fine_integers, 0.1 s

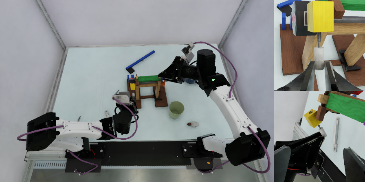R 278 -101 295, 47 82 -34, 28 -50 -82, 58. L 222 49 195, 99 -16 -6, -14 -96 22, 10. Camera -185 7 961, 50 2 -87, 0 -100 -3
27820,-10092,29541,-19833,-24,-6890,5847,22205,4873,19468,21100,675,19560,964

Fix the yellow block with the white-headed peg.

27839,-10088,29568,-19832,-25,-6893,5956,22598,5073,19891,20981,705,19534,0
